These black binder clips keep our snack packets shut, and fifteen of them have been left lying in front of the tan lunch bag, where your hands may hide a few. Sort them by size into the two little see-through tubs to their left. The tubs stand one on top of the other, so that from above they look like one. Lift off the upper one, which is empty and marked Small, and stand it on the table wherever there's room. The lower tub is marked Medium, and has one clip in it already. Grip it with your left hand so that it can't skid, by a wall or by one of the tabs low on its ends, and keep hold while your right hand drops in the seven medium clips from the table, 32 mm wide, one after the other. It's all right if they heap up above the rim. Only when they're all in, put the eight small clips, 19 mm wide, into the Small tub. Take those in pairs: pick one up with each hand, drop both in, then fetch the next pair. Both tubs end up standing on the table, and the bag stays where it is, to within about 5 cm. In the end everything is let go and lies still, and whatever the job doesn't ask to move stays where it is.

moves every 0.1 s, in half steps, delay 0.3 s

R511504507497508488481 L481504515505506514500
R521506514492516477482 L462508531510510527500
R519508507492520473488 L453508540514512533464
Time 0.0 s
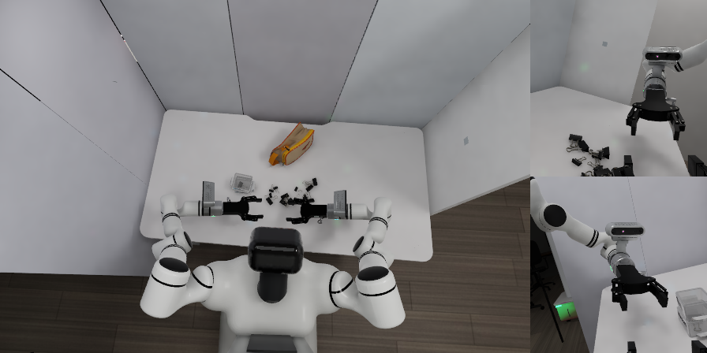C571 R521788312404527507513521597062e577737269 L497787315598517503507476403062e432739276

R516510505492520473500 L456510533512514533464
R514508505492520475500e478516443 L458508531512514533475
R515508507492520473500e501512438 L460506531512514533492
R523506512492522473500 L462508531512514533500
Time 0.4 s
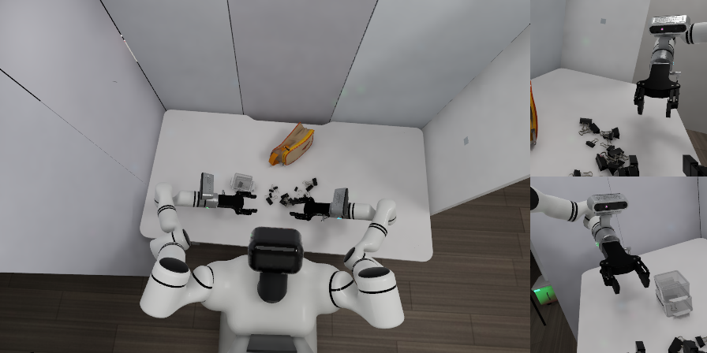C571 R526789315412544517529522593044e570741260 L490788320594534498505483402042e431737278

R525508512492522473500 L462508531515514535500
R523508510494520470500 L460506531515514535500
R523508510494520470500 L460506531512514533500
R525508512492520471500 L460506533512514533500
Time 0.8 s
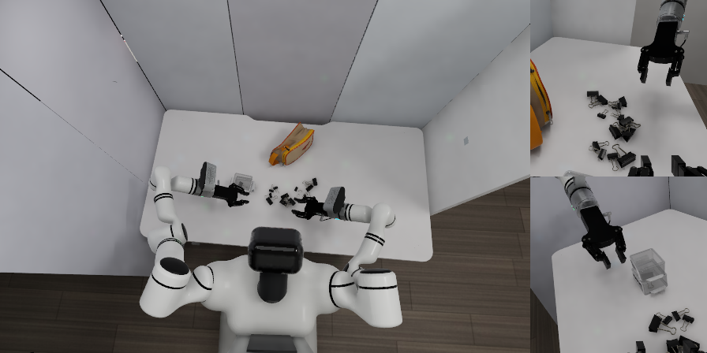C571 R529791317426562525546520587044e568744251 L482790326583556494498491400026e430734283

R525508512492520471500 L458506535512514533500
R525506512494520470500e510500497 L459506537512512533500
R525506512494518472500e510498505 L459506537512512531500
R521504510497512482500 L474502524509508519500
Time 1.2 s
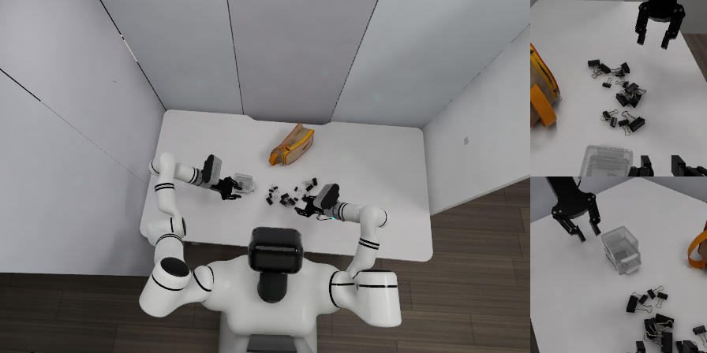C571 R534792319445578530561514578044e568744246 L475792332566574491489498401026e429731288

R515502509499508484500 L478500522507506516500
R510504505497510484500e519496513 L475504520507506516500
R507502508497508486500e529494516 L478502522507504516500
R519502509499506486500 L481502517505504514500
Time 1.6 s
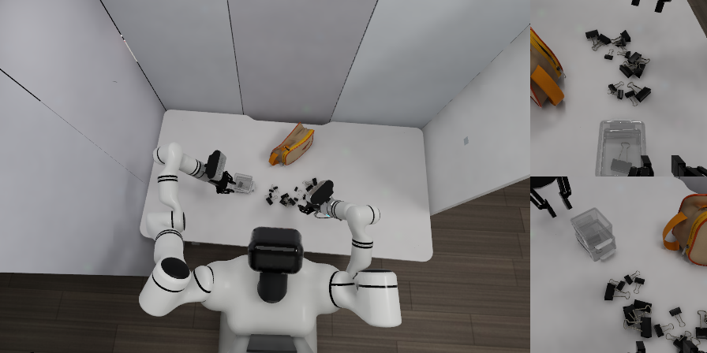C571 R538793322462587532572506569044e569744247 L468793337552585493482503402026e430727292

R513500507499504490500 L487500513505504508500
R506500506497506492500e523494518 L493500509
R506500506497506490500e530492524 L494502502
R517500509499506488500 L496502502
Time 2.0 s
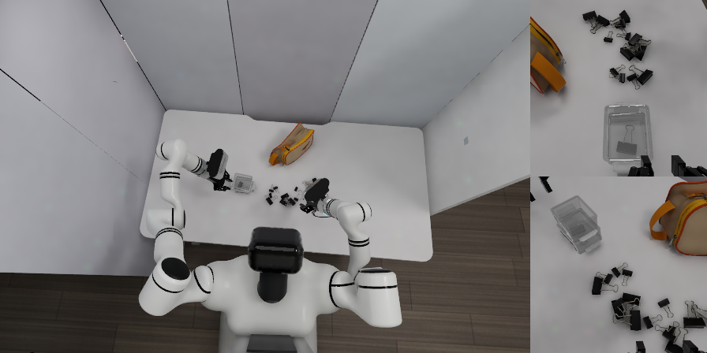C571 R540794323472590532576501565044e572743250 L464793341543590494478504403026e430726293

R515502507497506488500
R511502507497506488500e518490531
R504500506497504492500e530488528
R508500505
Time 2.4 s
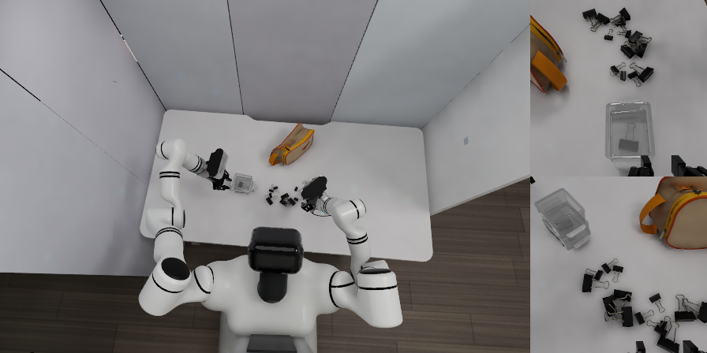C571 R542794323480593531579497561044e575742253 L464794341543590494477505403026e430725294

R504500502
hold
hold
L528506494500498500500
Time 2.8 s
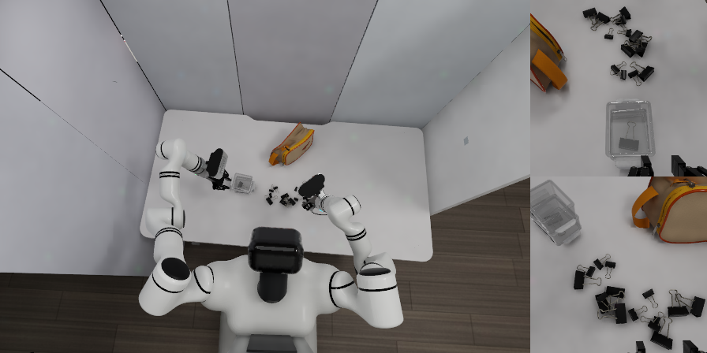C571 R543795324485594530581494559044e578741257 L464794341543590495478505403026e430726294

L553512486
L561524481498500498500
L549532484
L531534490
L523532492
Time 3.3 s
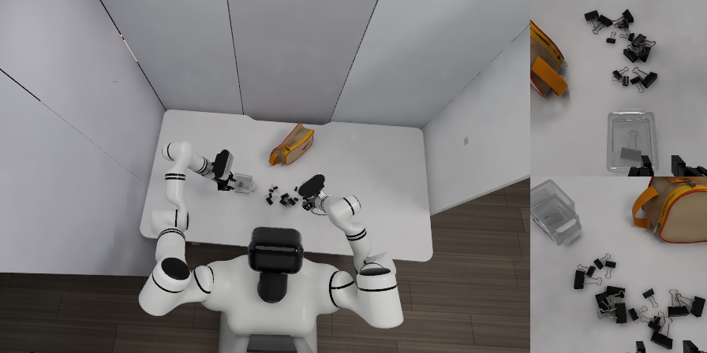C571 R543795324485594530581494559044e578741257 L469795340542591495479505402026e433728293

L512528495
L510522495
L506518496
L506514496e492502495
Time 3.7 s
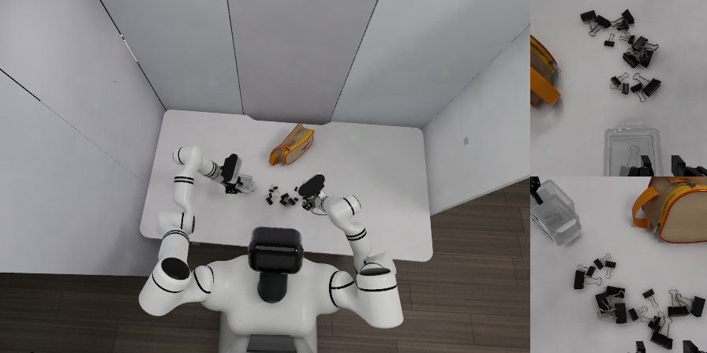C571 R543795324485594530581494559044e578741257 L475801339542591495479505402026e436730291

L504508496500498500474e490502497
L500502500500498500474
L500500500500498500485
hold
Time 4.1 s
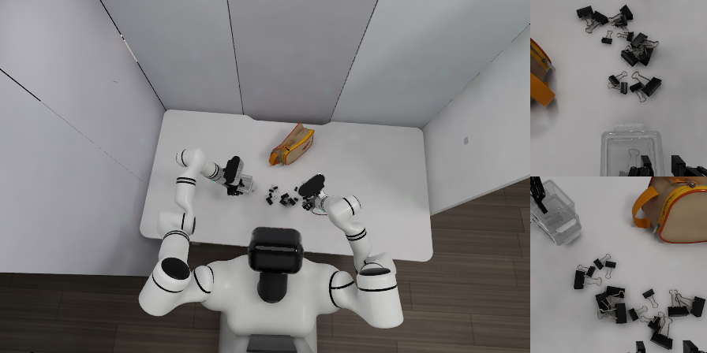C571 R543795324485594530581494559044e578741257 L476804339542591495478504402021e436730291

hold
hold
L502490498
L502480496
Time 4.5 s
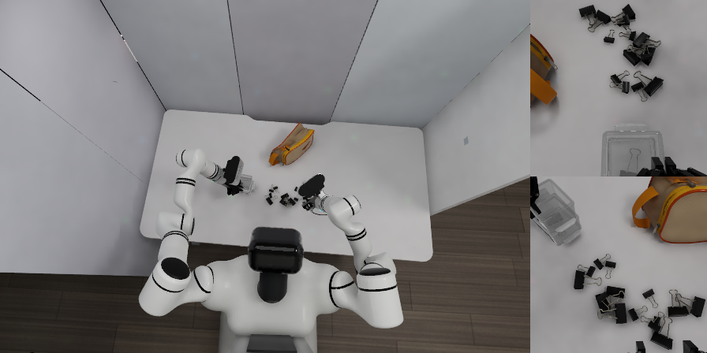C571 R543795324485594530581494559044e578741257 L476804339542591495479504402005e436730290

L503476484
L504476474
L504488478
L503498488
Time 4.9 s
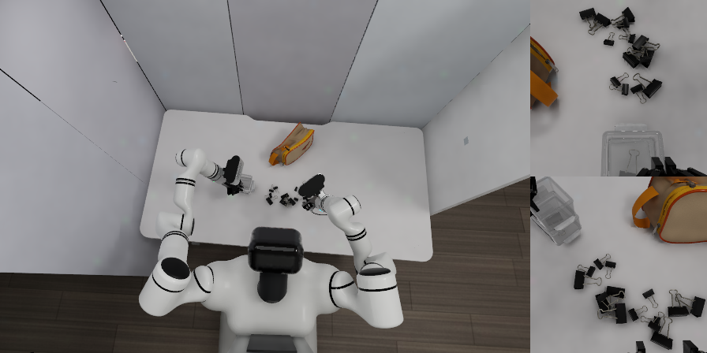C571 R543795324485594530581494559044e578741257 L476802338542591496480505402005e435731290

hold
Le492498501
Le490498501
L498498504
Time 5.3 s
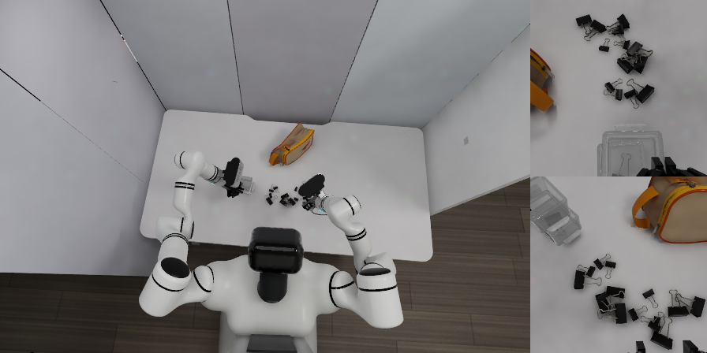C571 R543795324485594530581494559044e578741257 L477800335542591496480505402005e435732288

hold
hold
hold
hold
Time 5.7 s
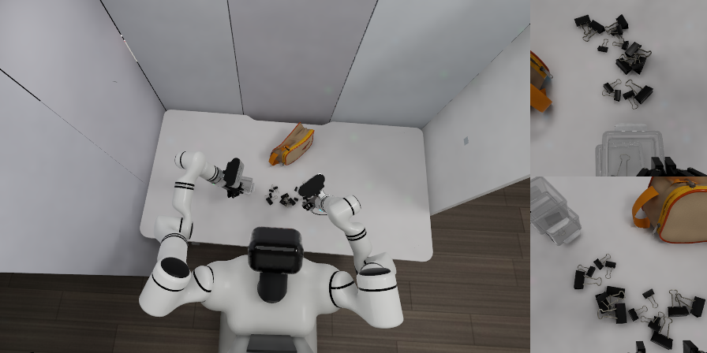C571 R543795324485594530581494559044e578741257 L477800335542591495480504402005e434732288

hold
L504500470
L510500439
L512506423
L513514425
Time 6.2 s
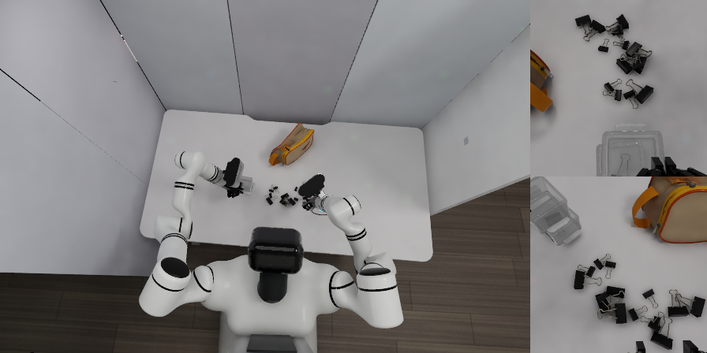C571 R543795324485594530581494559044e578741257 L477799335542591496480505402005e434733287

L513520427e483526439
L513522427e477520439
L508526445
L503532460
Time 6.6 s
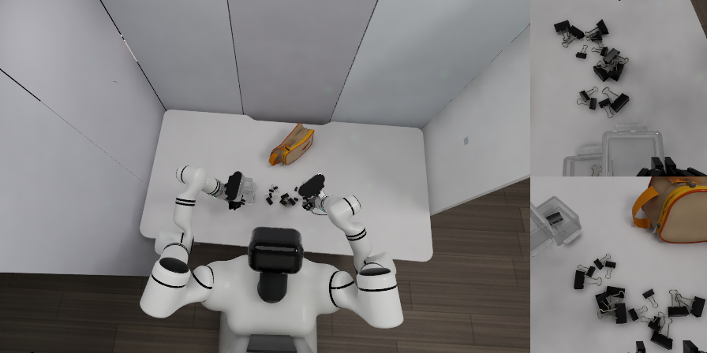C571 R543795324485594530581494559044e578741257 L479801321542591496479505402005e434739276

L508528467e482504467
L506526477e474498480
L497522488
L495520492
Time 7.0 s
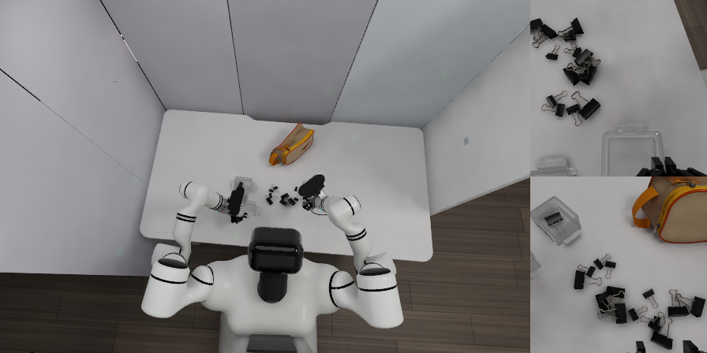C571 R543795324485594530581494559044e578741257 L481806311542591495479504402005e431742266

L500514494
L502512496e478492502
L504512494e472490504
L494512498
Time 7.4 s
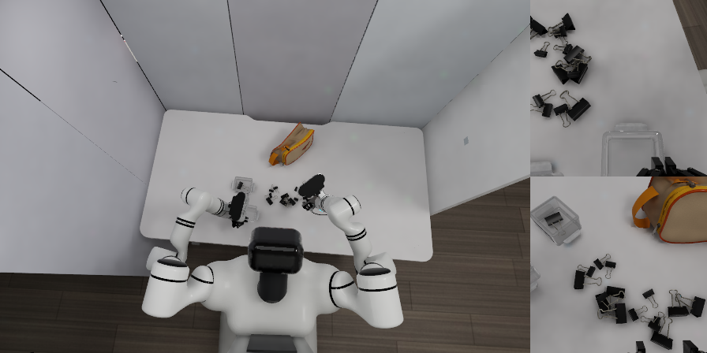C571 R543795324485594530581494559044e578741257 L481810308542591495480504402005e428742263

L496510500
L500510498
L500512498
L502508498500500500514e486494505
